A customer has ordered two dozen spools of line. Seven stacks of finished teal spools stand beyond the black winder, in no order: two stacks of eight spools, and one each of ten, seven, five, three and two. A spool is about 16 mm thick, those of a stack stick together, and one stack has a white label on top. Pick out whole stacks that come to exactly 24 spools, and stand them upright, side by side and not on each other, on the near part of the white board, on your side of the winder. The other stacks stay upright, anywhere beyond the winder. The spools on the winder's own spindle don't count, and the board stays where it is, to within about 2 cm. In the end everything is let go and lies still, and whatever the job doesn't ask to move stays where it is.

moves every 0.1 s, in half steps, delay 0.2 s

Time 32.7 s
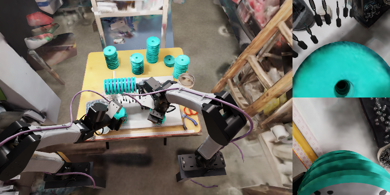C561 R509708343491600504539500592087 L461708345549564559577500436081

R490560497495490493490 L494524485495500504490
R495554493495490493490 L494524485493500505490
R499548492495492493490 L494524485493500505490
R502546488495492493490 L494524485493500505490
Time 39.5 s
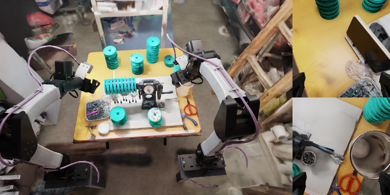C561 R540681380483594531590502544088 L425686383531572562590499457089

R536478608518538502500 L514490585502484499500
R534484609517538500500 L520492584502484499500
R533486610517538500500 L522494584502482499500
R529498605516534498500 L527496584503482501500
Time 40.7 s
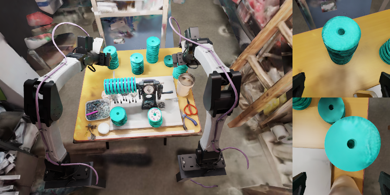C561 R547687410493591542599502513088 L436683420519568571597499475089

R512480525512506497500 L510514524
R511482523510506498500 L506512521
R511482523510506498500 L503512518
R511482522510504498500 L505516519501496502500
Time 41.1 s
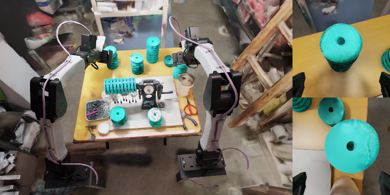C561 R547686411493590543599501512088 L438684425518567572597499477089

R511482522510504498500 L505520519
R511482522510504498500 L505520519
R511480522510504498500 L505514519
R510480520510504498500 L504508516
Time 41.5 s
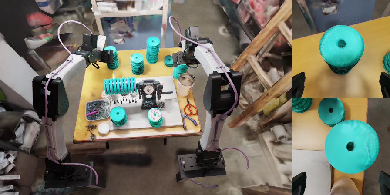C561 R547686411493590543599502512088 L439686427517567572597499478089

R510482520508504499500 L504506509
R507482519508504499500 L503506507
R507484517507504497500 L503506507
R507484517507504497500 L503506507
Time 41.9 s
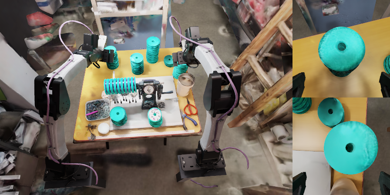C561 R547686411493590543599502512088 L439686428517567572598499478089

R507484517507504497500 L503508507
R507484517507504497500 L502508506
R507486517508504499500 L502508506
R506486515508504499500 L502510506
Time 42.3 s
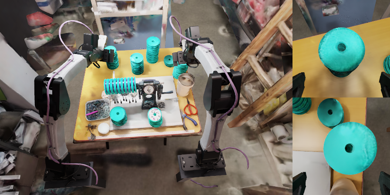C561 R547686411494590544599501512088 L439686428517567572598499478089

R506486515508504499500 L502510506
R506486515506504498500 L502510506
R507488512506504498500 L502508506
R507488512506504498500 L502510506
R507488512506504498500 L502508506
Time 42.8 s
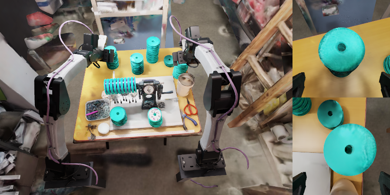C561 R547685412494589544599501512088 L439686428517567572598499478089

R507488512506504498500 L502504506
R507488512506504498500 L502502506
R506488510 L502502506
R504490511 L502504506
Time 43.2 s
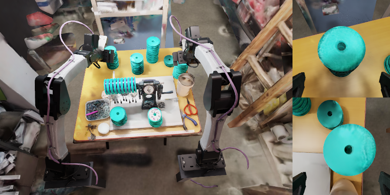C561 R547685412494589545599501511088 L439687428517567572598499478089

R503494507 L502504506
R502496506 L501504504
R501496504 L500502504
R501498504
